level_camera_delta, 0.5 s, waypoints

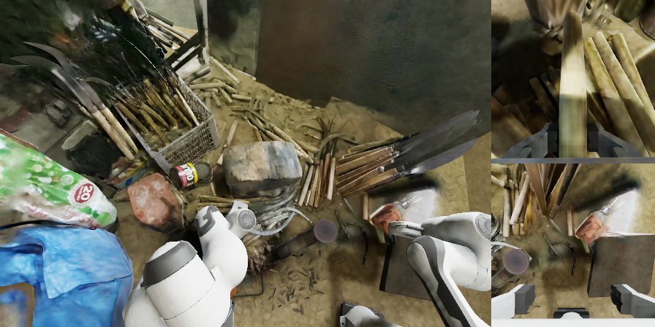R 571 832 76, 1 100 3, 97 0 -24, 78. L -72 1100 153, -30 95 8, 28 1 96, 26. Camera 1159, 1 92 38, 100 -1 0

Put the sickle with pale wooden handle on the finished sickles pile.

L497502501502500502474
